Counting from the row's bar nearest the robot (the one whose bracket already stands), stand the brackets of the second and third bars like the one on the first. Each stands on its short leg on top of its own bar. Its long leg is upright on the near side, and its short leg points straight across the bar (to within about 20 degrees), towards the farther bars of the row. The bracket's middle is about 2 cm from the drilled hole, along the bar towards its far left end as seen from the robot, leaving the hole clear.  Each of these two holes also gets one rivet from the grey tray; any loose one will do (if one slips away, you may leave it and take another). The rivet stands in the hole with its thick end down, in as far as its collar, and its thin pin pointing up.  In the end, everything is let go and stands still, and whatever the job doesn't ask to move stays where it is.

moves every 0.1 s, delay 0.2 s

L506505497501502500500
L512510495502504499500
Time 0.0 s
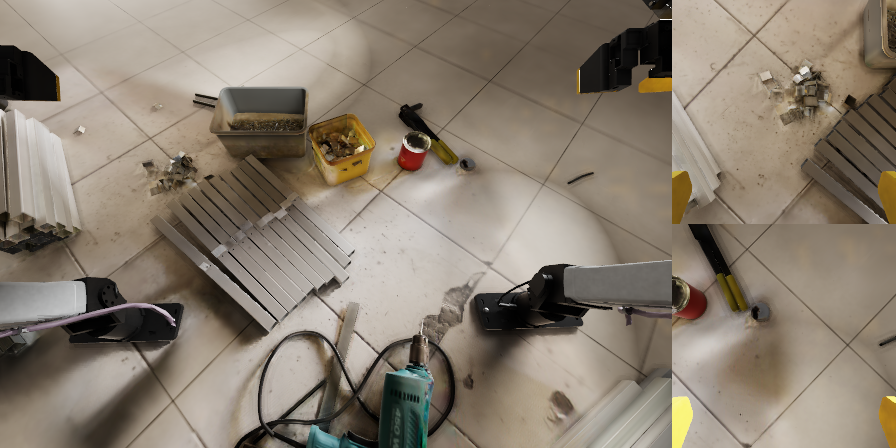C562 R608564342498587549600500504094 L388565336499586551600500502094

L521514491504508499489
L529515487507511498489
L534517485507512497494
L535518485507513496489
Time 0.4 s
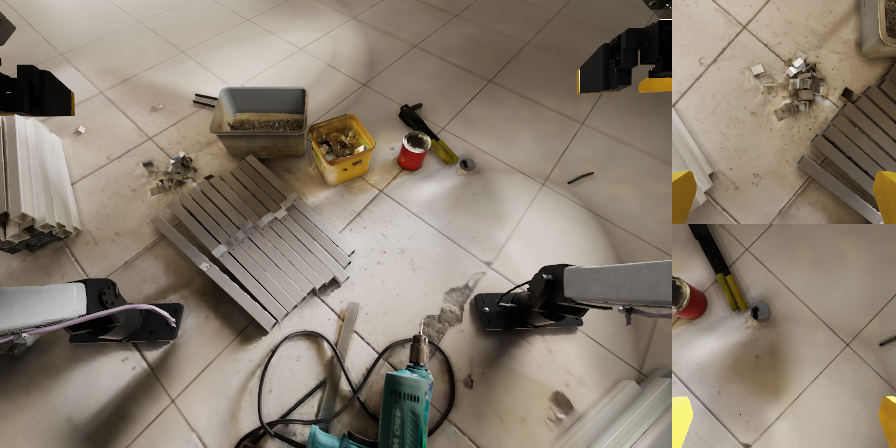C562 R608564342498587549600500504094 L391571334501586550600500498087

L536519486507513496489
L536521486506513496495
L527514489505509496500
L526514490505509496490
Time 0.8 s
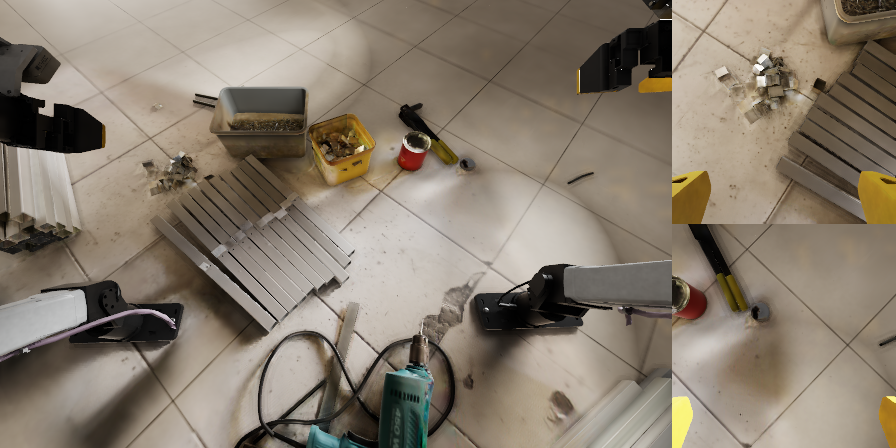C562 R608564342498587549600500504094 L402579329510583555599499484074

L529516490506510496490
L534520486505511495495
L525514489504508496500
L524514490504507496490
